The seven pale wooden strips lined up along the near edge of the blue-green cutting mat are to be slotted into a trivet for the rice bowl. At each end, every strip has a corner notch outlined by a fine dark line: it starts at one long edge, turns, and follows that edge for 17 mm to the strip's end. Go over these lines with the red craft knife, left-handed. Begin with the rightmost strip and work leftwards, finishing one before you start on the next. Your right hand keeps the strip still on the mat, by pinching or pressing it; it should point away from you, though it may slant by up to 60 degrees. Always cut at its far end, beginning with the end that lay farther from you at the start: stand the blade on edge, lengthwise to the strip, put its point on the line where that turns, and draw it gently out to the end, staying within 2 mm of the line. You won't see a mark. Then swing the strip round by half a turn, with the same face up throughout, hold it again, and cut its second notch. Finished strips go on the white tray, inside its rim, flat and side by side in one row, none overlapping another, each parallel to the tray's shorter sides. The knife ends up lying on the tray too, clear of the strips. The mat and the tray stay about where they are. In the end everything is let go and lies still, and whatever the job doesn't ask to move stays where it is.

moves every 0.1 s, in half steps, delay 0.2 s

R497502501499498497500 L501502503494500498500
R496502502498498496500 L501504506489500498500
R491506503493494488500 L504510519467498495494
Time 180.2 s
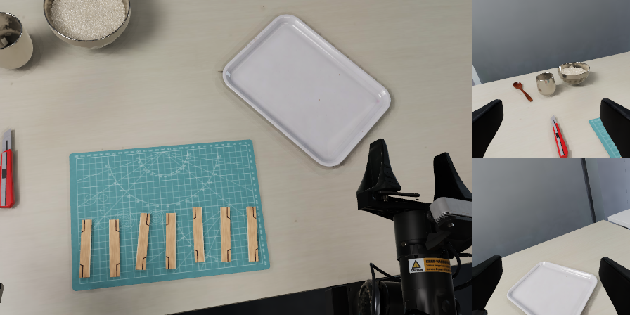C570 R570656308500503600594534499098 L429662281503512599599512496098

R482510505489488480500 L506512531451498491494
R471518507480480465494 L505526549427494487489
R463522509477474453494 L506540562412492484492
R451530508473462436491 L504562573401486481488
R443536505473454426493 L500576575399482482491
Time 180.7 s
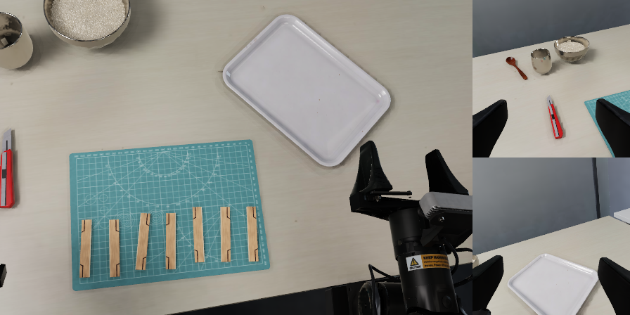C570 R566658308491512599597523506092 L429666288503548588600506494085

R436542502472442413490 L497598573397480488488
R431548499473434404493 L494612569396478490492
R430552493478424401489 L492620555402478494490
R433554488482418398492 L491622542410480497493
R436556483488412400489 L491600523431484499494
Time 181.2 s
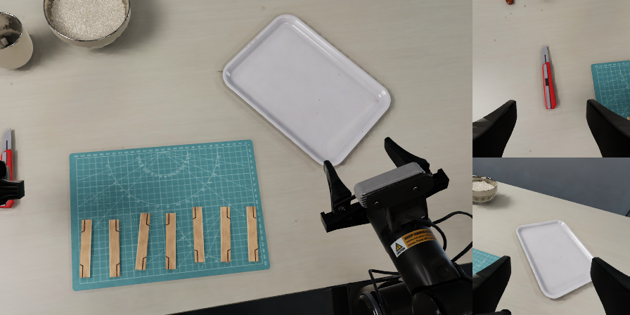C570 R553667308468543585585474545076 L429686303501594533600496508067

R437556479490408401493 L494576513450488500500
R439558476495402405490 L497542505471492500500
R441558472496398406493 L499520502486496500500
R447558471500392408489 L500506500494498501500
R449560468501390409492
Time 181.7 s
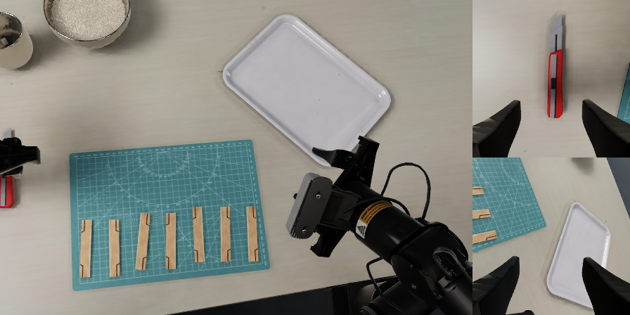C570 R538680303462576552501444583058 L427701307500600501599500516061

R455560467504388413489
R459560465506386417493
R465556466506390424491
R469554467505394428494
R478546473504408437493
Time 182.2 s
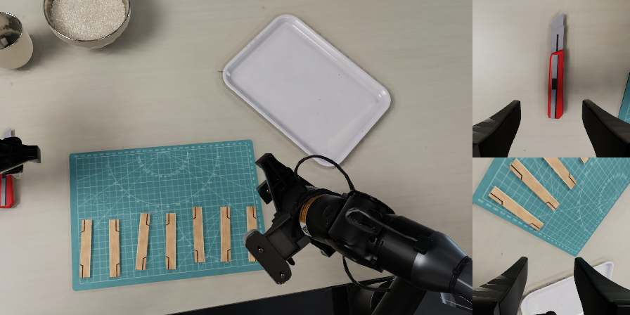C570 R530691296478593531424464554043 L427701307500600500599500517061

R482542476504420445500
R490532483505438457500
R495526487504450466500
R498516492503466478500
R501510496502478482500
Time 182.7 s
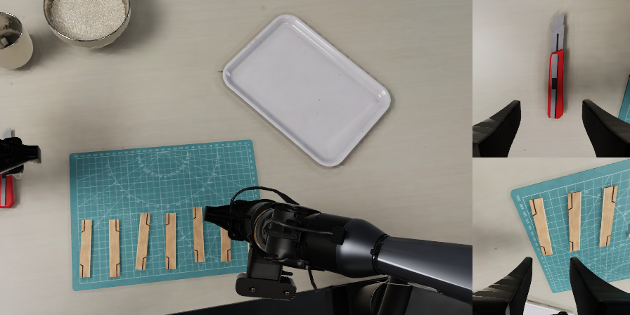C570 R525699291496597525400494506037 L427701307500600499599500517061

R503506499501488488500
R503504502501492491500
R505502503502494494500
R505502503502496494500
R506502502502496494500
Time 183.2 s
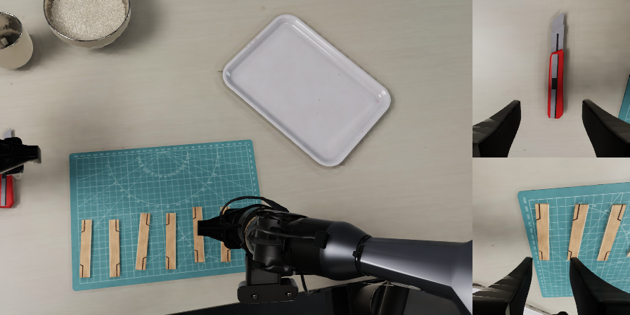C570 R524700290498597525400499497037 L427701307500600499599500517061

R504502501
hold
hold
hold
hold
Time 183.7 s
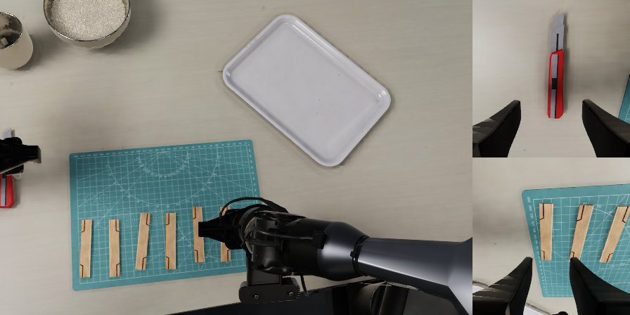C570 R525700290500597525400501496037 L427701307500600499599500517061

L501504503500502500485
L502508504500502500485
L504518508500504500492
L507526512500506500500
L507536514500508500500
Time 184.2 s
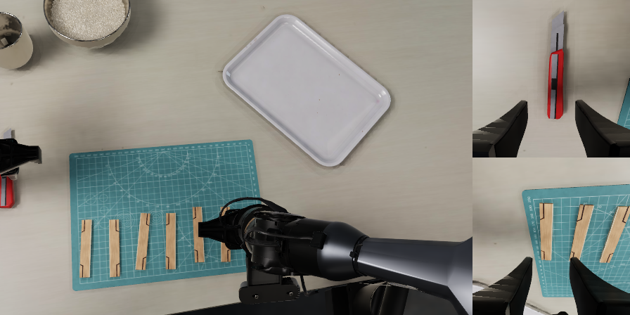C570 R525700290500597525400502496037 L428702306500600498599501516047

L506542516503510499500
L505540513504508501500
L504536508503506499500
L503528502
L500520500
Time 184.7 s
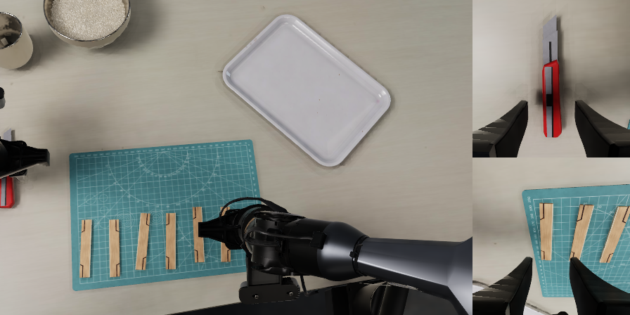C570 R525700290500597525400502496037 L429709309499600498599501512047

L501512498
L501508498
L502506497
L501506498
L499506497503502499478
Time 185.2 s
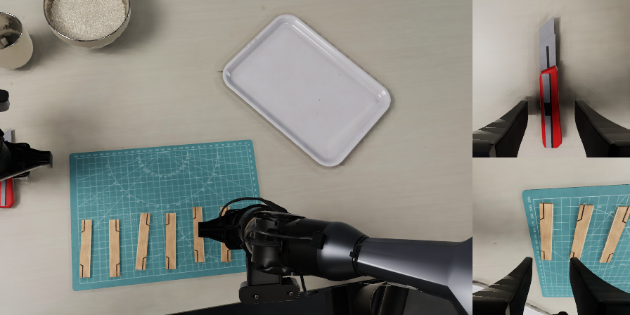C570 R525700290500597526400502496037 L429711309499600497599501511047

L501504498501502498478
L501502498501500498488
hold
hold
hold
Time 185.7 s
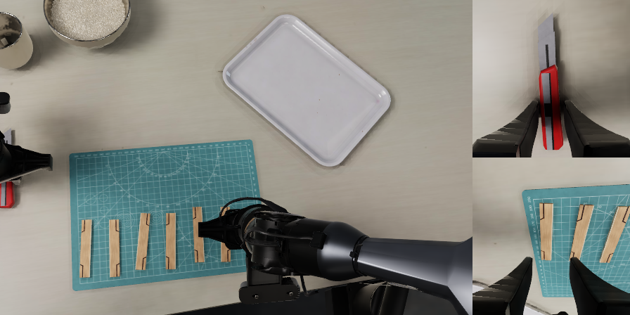C570 R525700290500597526400502496037 L429712309499600498599501510024

L500498500500500500476
L500498500500500500476
L500498500500500500485
L500498500500500500485
L500498500500500500485
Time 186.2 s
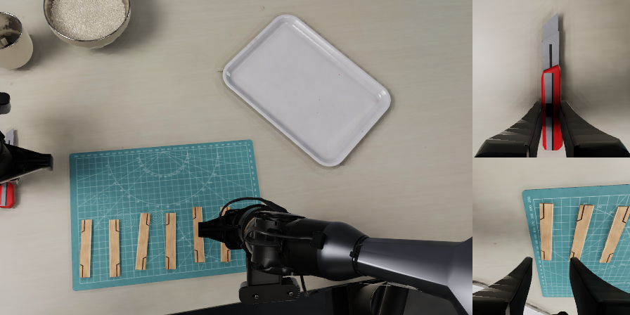C570 R525700290500597526400502496037 L429712309500600498599501510016

L500494500
L500488500
L500482500500510500490
L498478503502520501490
L495478504502556501490
L492482504503588499490
L488486504503622499490
L488488504503640499490
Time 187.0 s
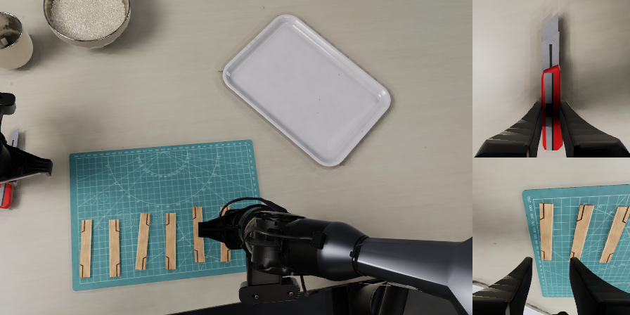C570 R525700290500597526400502496037 L429710308500600498599500486016

L488488504502648501490
L487488501502652501490
L487490501500638500490
L488490504500624500490
L491498503502586501490
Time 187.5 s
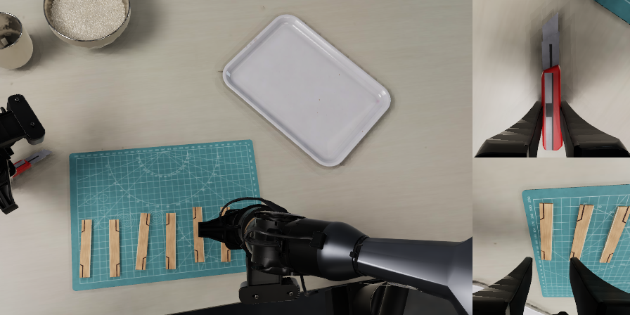C570 R525700290500597526400502496037 L427710308500600498541499409016

L492506502500556500490
L493512503500526500490
L494516501500512500490
L496514499
L496510499
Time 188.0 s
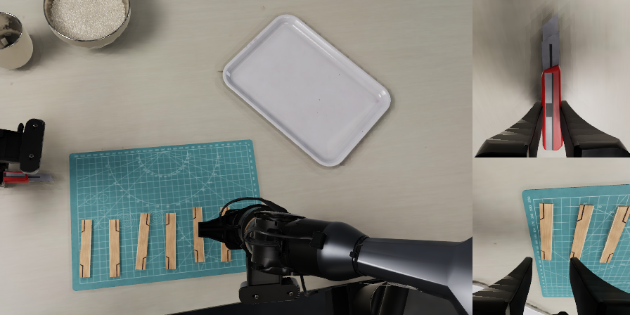C570 R525700290500597526400502496037 L426710309500600499502499400016

L497506498
L497506498
L497506498
L497506498
L498504499
hold
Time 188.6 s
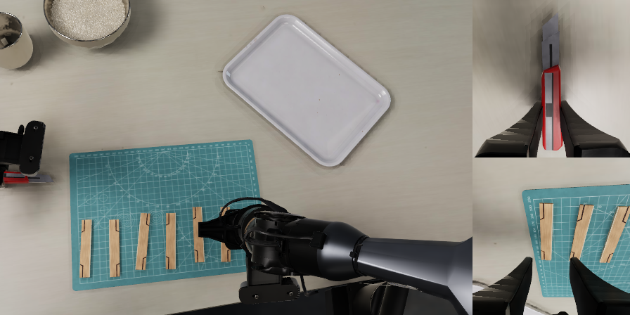C570 R525700290500597526400502496037 L426711308500600499501499400016

L500498500499498502531
L500496500500498500531
L500484500500496500524
L499474502500494500505
L499458502500480500500
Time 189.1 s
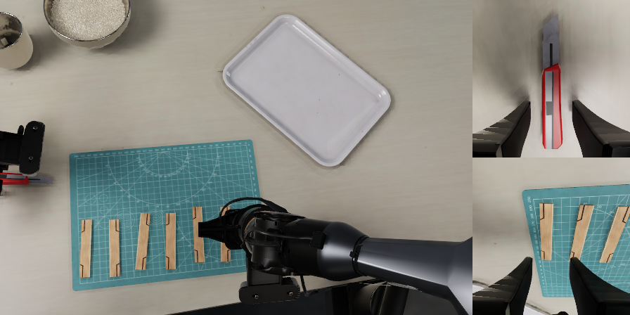C570 R525700290500597526400502496037 L426711308500600499502499400045

L501442503502466501500
L501444503502440501514
L499452502502418501514
L496466502501392503508
L496476502501374503500
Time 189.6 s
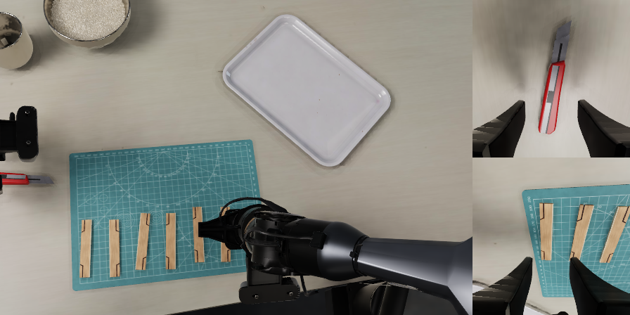C570 R525700290500597526400502496037 L426704308501600498530498405059

L496482502501358503500
L496484502501352503500
L496486502502348504500
L498486503502348504500
L498486503502348504500
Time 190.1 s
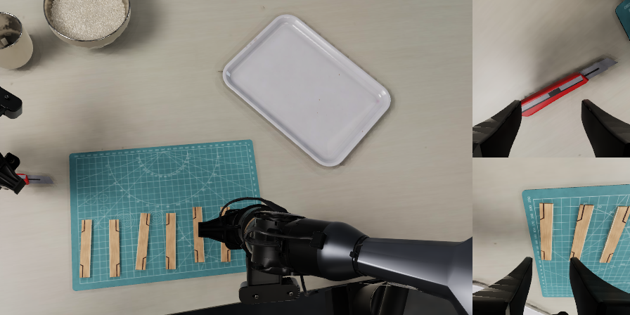C570 R525700290500597526400502496037 L425703308501600498598499481060

L498488503502348504500
L498488503502350504500
L499488504502350504500
L499488504502362504500
L499488504501370503500
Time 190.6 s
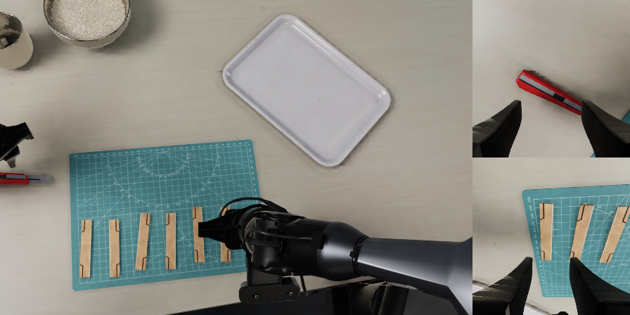C570 R525700290500597526400502496037 L425703308501600498571501570060

L498490503501394503500
L499492502501414503500
L500494500501442503500
L501494503501462503500
L501494503501480503500
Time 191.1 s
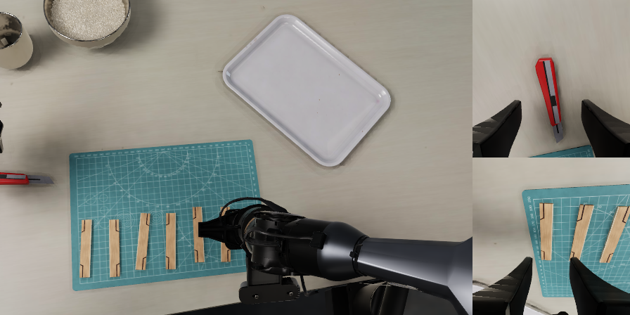C570 R525700290500597526400502496037 L425702308501600498506501600060

L501494503501492503500
L501494503
L499494504
L498494503
L498494503
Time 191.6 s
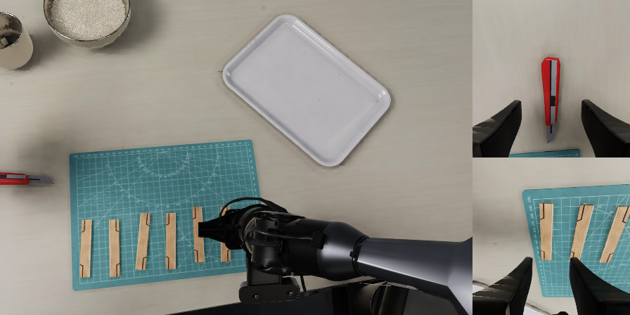C570 R525700290500597526400502496037 L425702308501600499497501600060

L499494502
L500496500
hold
hold
hold
hold
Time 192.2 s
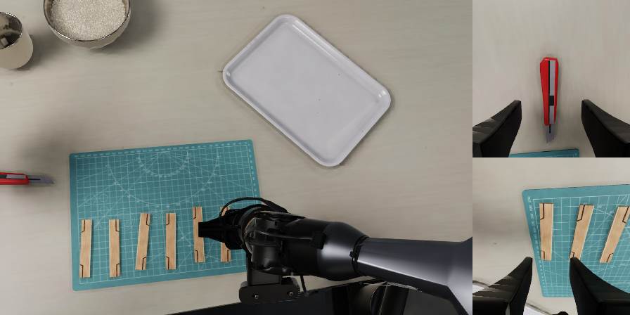C570 R525700290500597526400502496037 L425702308500600498497501600060

L496500499499500497500
L493502500501500496500
L487506498501502491494
L482512498501502488494
L479520495500502483492
L477530494499502480495
L480538494499504477495
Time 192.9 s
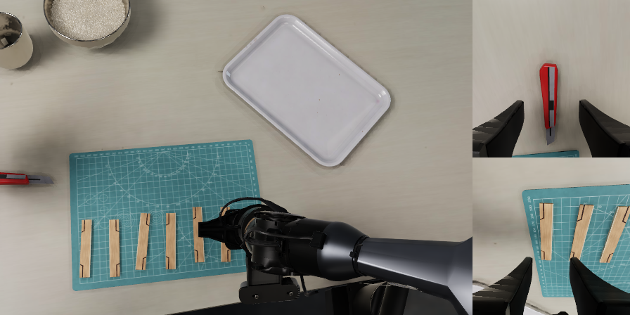C570 R525700290500597526400502496037 L422702308504600499499501600052

L483542496500504476500
L491542499500502478500
L496540499501500481500
L498532499502500487500
L501528498502500489500
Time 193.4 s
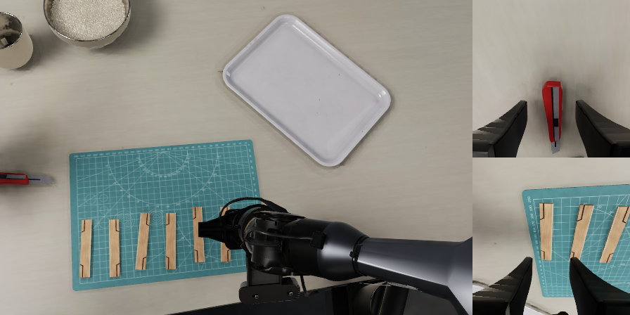C570 R525700290500597526400502496037 L419708307518598497503503600048

L501522498501498491500
L501518498501498496500
L499512497
L498510499
L499510497
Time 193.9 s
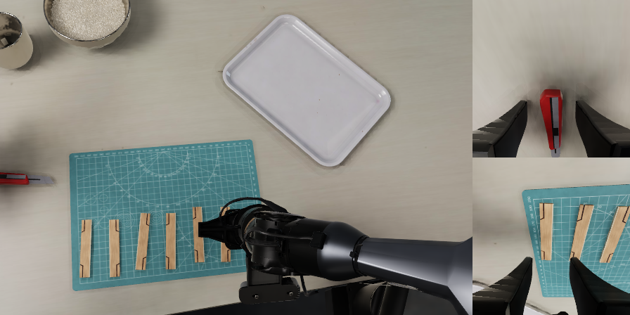C570 R525700290500597526400502496037 L419710308521598498503502600048

L499510497
L499508497
L500506500
hold
hold
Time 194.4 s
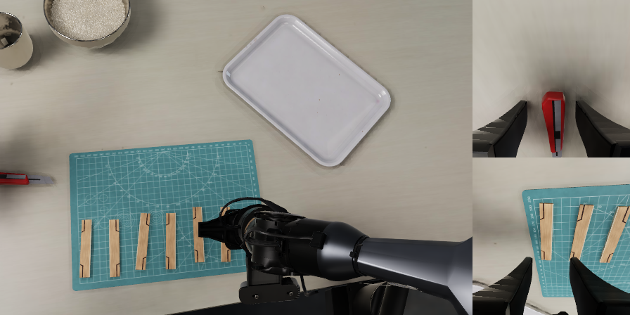C570 R525700290500597526400502496037 L419712307522598498503502600048

hold
hold
L500502500498500499476
L500502500498500499476
L500502500500500500464
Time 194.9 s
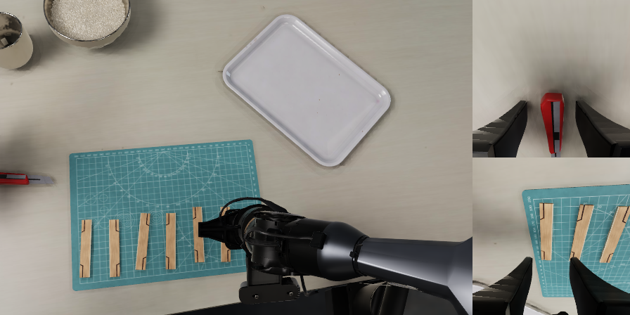C570 R525700290500597526400502496037 L419712307522598498502502600037

L501502503500500500475
L501502503500500500485
L501502503500500500485
L501502503500500500485
L501496503503500499490
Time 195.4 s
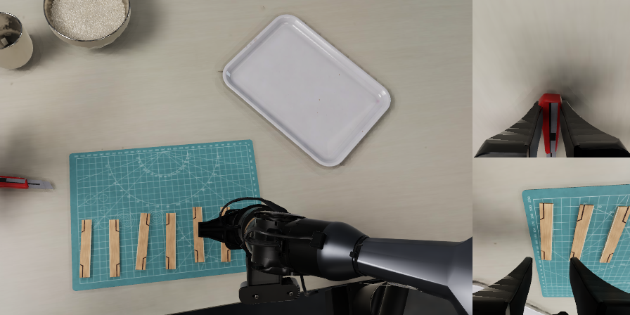C570 R525700290500597526400502496037 L419711307522597498502502600016

L501488503506500502490
R502500501 L505466511516506508490
L510446517527512514490
R503502502 L529418536544526525490
R504504501 L541402550554538534490
R507506500497500501500 L567398562566552542490
R511508502 L584400569573562545490
R511508502 L609408567580570542490
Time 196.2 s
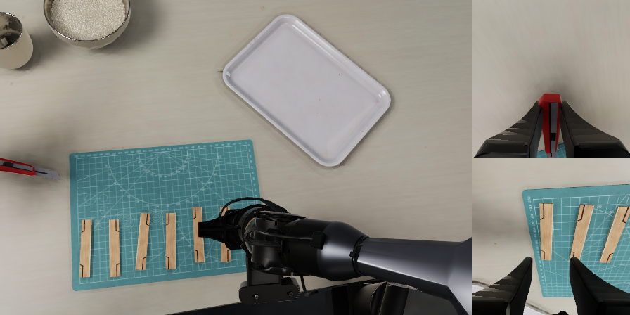C570 R525700290501597525400502495037 L427698316507596526528473592016

R512510501 L626410564585576539490
R506508499 L639416548584578526490
R504506498 L647420537582580517490
R503504499 L651428520576580506490
R503504499 L653434510569582498490
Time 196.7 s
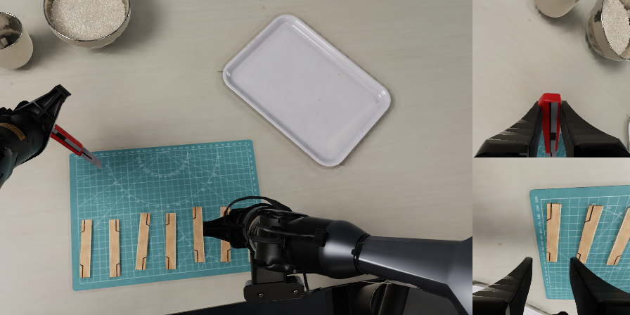C570 R527701291502597525400503495037 L451687326512576564570448548016

L654444498557582488490
L658458489547584481490
L660482478533586476490
L662494472524588472490
L658502470516588470490
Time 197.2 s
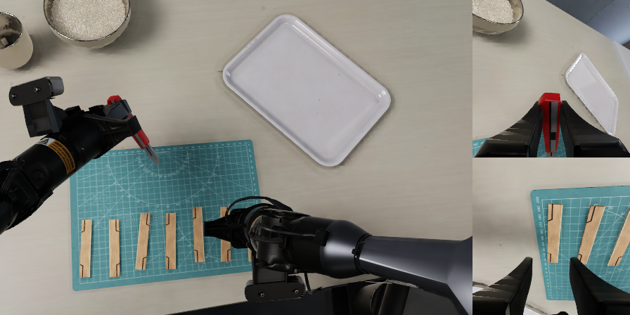C570 R527702291501597525400503495037 L483682327559546566573435480016

L655504468510588468490
L636504464506580470490
L620502463504572473490
L590496467505556479490
L567490473504542483490
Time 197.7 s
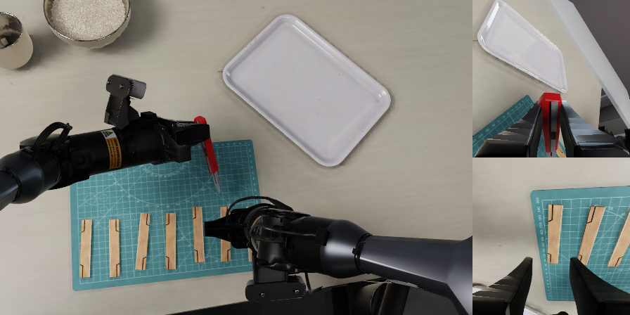C570 R527702291501597525400502495037 L511688322592530525539425447016

L540484481505526489490
L523480487504516493490
L512478493505508496490
L508478496505506496490
L505480496505504496490
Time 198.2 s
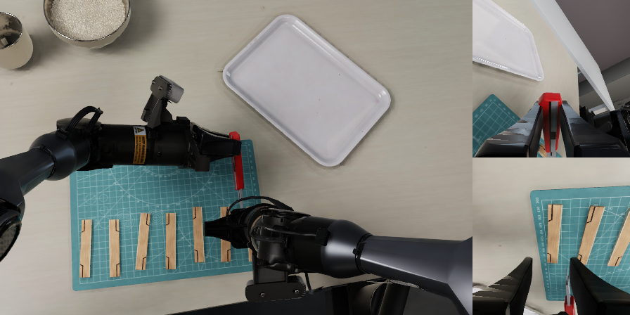C570 R527702291501597525400502495037 L517689319596525512527423442016

L506480495504504498490
L505480496504504498490
L504482498
L504482498
L502486497
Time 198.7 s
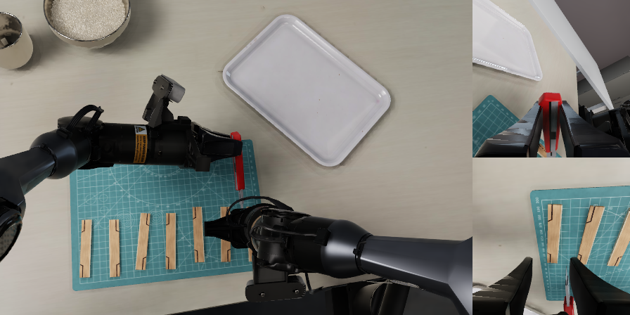C570 R527702291501597525400502495037 L518688319596524511526423441016

L501488498
L500494500
hold
hold
hold
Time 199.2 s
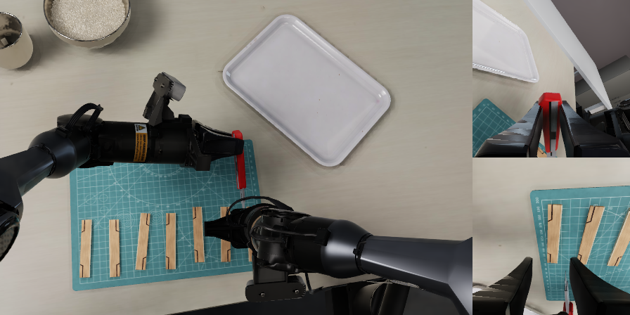C570 R527702291501597525400502495037 L518686319597524511525424441016

R500506500
R500514500
R499524502
R498534503498500499500
R498540503
R499540504
R499536504
R499532504
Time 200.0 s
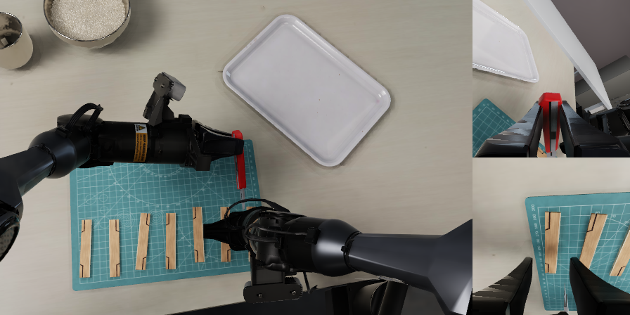C570 R527707291500597523400501495037 L518686319597524511525424441016

R501522503
R501516503
R503510502
R503508502
R503506502
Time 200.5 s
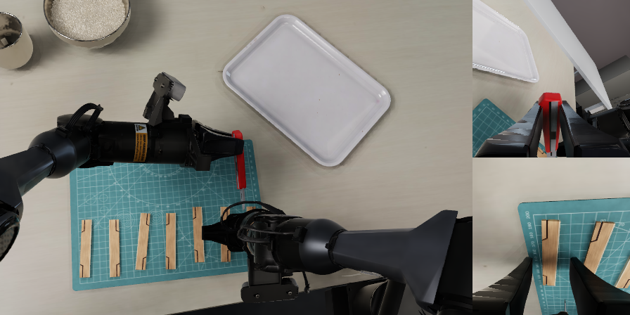C570 R526711291500597524400501495037 L518686319597524511525424441016

R503506502
R502504501
hold
R500502500500500500463
R500500500500498500463 L500502500
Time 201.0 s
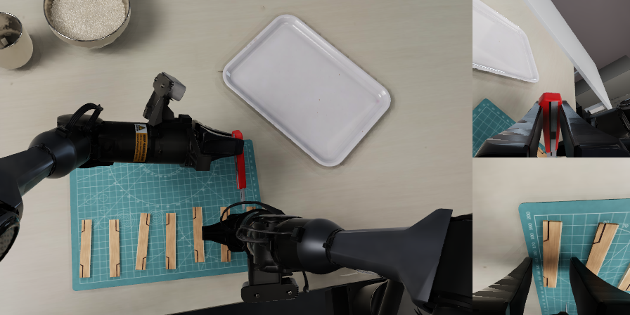C570 R527711291500597524400501495030 L518686319597524511525424441016

R501496498499490497478 L501504498
R498492496499480497487 L504506498
R493492496500470500487 L505510496
R489490495500464500487 L506514495
R488492497499470502490 L506518495
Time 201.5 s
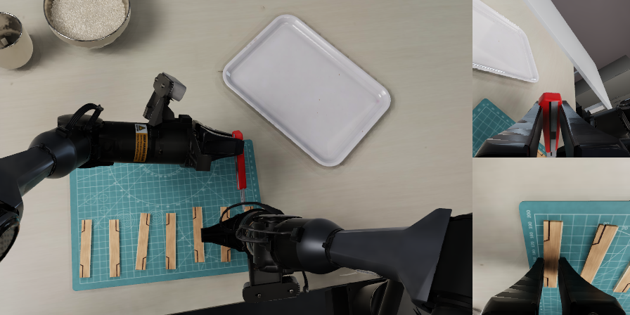C570 R527711291500597524401504484014 L519686318597524510525424440016

R487494498499478504490 L505524496
R492498497499490504490 L502530497
R495502497499496504490 L501532496
R498502496 L501530496
R499502497 L501526496
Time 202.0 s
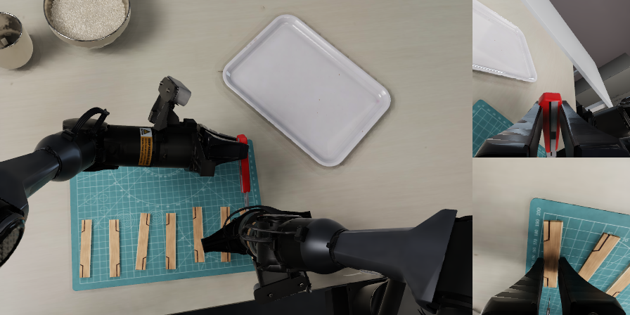C570 R526711291497597523404504473014 L520688317597523510525425439016

R499502497 L499522497
R498502496 L498518499
R499502494 L498516499
R501502496 L497516501
R501502496 L497514501
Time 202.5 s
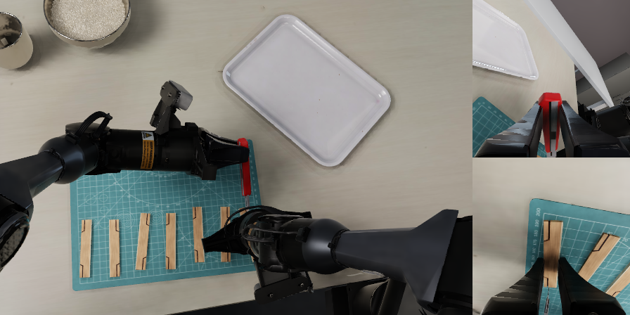C570 R526711291496597523404503474014 L520689317597523510525425439016

R499502497 L498510499
R501502496
R501502496
R499500497
R499502497
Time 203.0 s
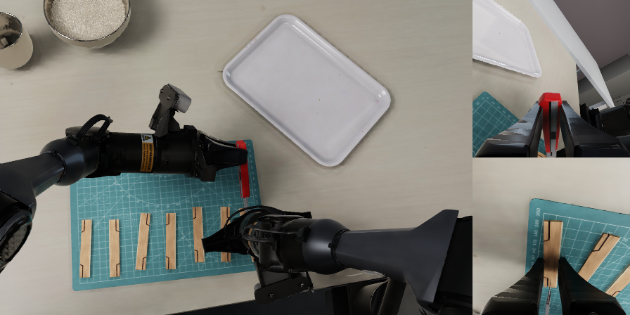C570 R526711291496597523404503473014 L520691317597524511526424440016

R501502496
R501502496
R499500497
R499500497
R501502496
R498502496 L501500503
R501502496 L502500504
R501500496 L503502507
R501502496 L503502507
R499502497 L503504507
R501502496 L503506507
R499500494 L504504505
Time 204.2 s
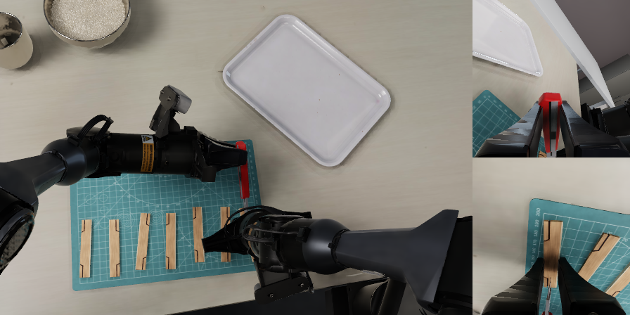C570 R526711291496597523404503473014 L520693317596524511526423441016

R499502497 L501504506
R499502497 L500502507
R501500496 L499502509
R501500496 L498502511
R501502496 L498502511
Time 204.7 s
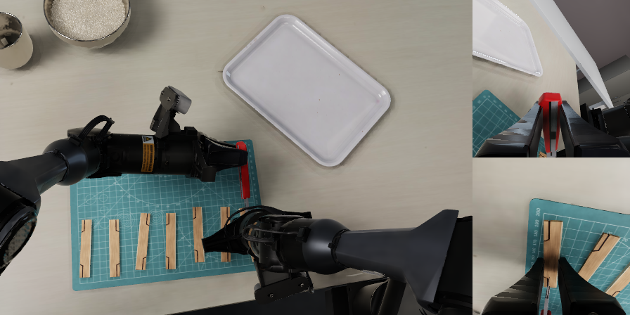C570 R526711291496597523404503473014 L520693317597523510525423441016

R499502497 L497504512
L497504512
L495502514
L494502515
L494502515
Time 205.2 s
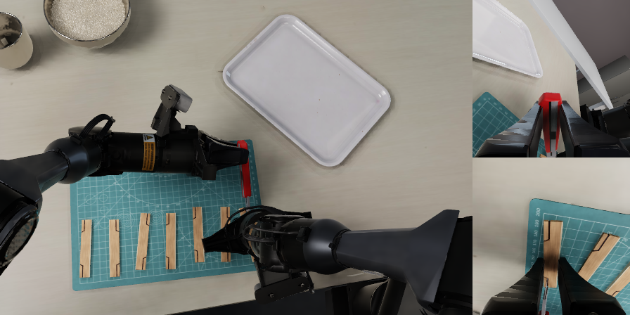C570 R526711291496597523404502473014 L521693318597522510524423441016

L492504516
L493504514
L493504514
R499500497 L493502514
R499500497 L492502516
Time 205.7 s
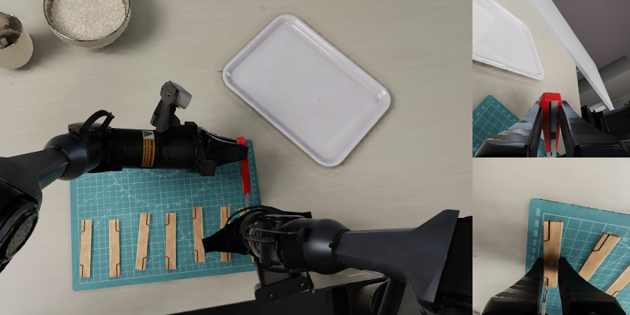C570 R526711291496597523404502473014 L520693319597522510524423441016

L492502516
L493502517
L494504515
L493504514
L493498517
